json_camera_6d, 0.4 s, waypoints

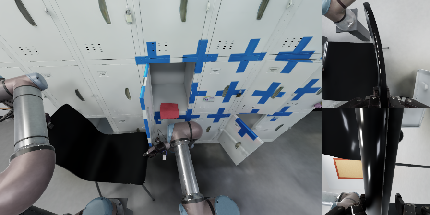R -126 382 997, -86 37 -35, -1 68 74, 51. L -628 106 719, 28 73 63, -96 17 22, 11. Camera 982, -2 -68 -73
{"right": {"position": [-0.126, 0.382, 0.997], "rotation": [-0.510, -0.635, 0.580, -0.009, 0.678, 0.735], "gripper": 0.051}, "left": {"position": [-0.628, 0.106, 0.719], "rotation": [-0.050, 0.666, -0.745, -0.960, 0.173, 0.220], "gripper": 0.011}}

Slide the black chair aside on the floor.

{"right": {"position": [0.048, 0.378, 0.993], "rotation": [-0.511, -0.636, 0.578, -0.009, 0.677, 0.736], "gripper": 0.012}, "left": {"position": [-0.455, 0.100, 0.712], "rotation": [-0.050, 0.674, -0.737, -0.962, 0.167, 0.217], "gripper": 0.000}}
